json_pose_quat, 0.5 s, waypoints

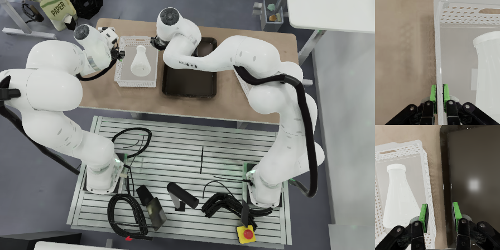R 538 150 158, 33 15 -93, 2 -99 -16, 37. L 525 400 60, 35 -14 -93, 6 -98 17, 9. Camera -240 -9 1137, 37 1 -93, 8 -100 2
{"right": {"position": [0.538, 0.150, 0.158], "rotation": [0.079, -0.982, 0.003, -0.169], "gripper": 0.037}, "left": {"position": [0.525, 0.400, 0.060], "rotation": [0.080, 0.980, 0.047, 0.173], "gripper": 0.009}}

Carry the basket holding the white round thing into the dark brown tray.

{"right": {"position": [0.541, 0.168, 0.156], "rotation": [0.085, -0.982, 0.004, -0.171], "gripper": 0.038}, "left": {"position": [0.519, 0.388, 0.061], "rotation": [0.081, 0.980, 0.033, 0.177], "gripper": 0.000}}
